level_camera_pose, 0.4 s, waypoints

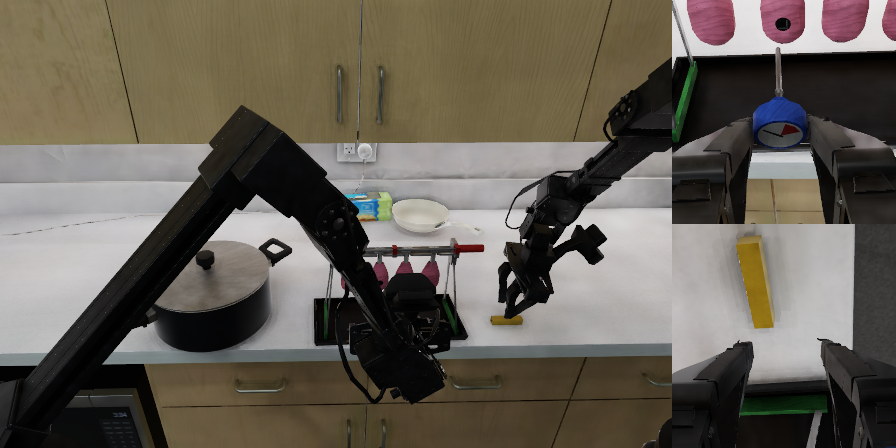R 334 529 652, -9 99 7, -7 6 -100, 39. L 87 479 558, -6 33 94, 100 1 6, 29. Camera 591, 0 47 88, 100 0 0
R584632413491599507493506400039 L522620389494533594600501506029

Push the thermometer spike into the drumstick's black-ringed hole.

R557611395456588520465504406040 L522620389494533594600501506000
